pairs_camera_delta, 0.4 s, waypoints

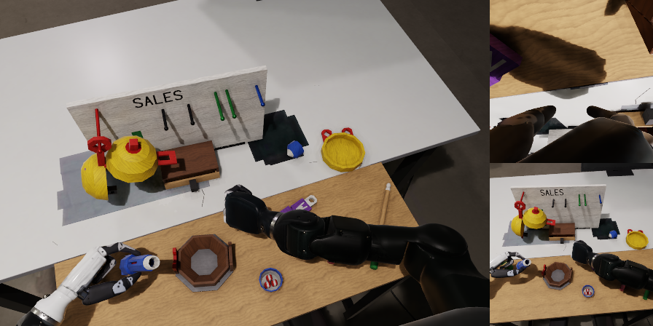R -3 92 900, 1 -5 100, -100 4 1, 32, tips -31 83 170, -32 137 177, -32 98 117, -52 101 114, -69 103 109. L -199 191 748, 90 -1 43, -11 -97 22, 26, tips -7 88 173, -7 136 184, 6 98 122, 25 101 123, 44 103 122. Camera 862, 0 -50 -87

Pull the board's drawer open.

R: position x=-109 y=-41 z=+19 rotation rx=-1.0 ry=-5.0 rz=-5.3 grip=+8 thumb thumb_x=+0 thumb_y=+0 thumb_z=+0 index index_x=+0 index_y=+0 index_z=+0 | L: position x=+0 y=+0 z=+0 grip=-26 thumb thumb_x=+0 thumb_y=+0 thumb_z=+0 index index_x=+0 index_y=+0 index_z=+0
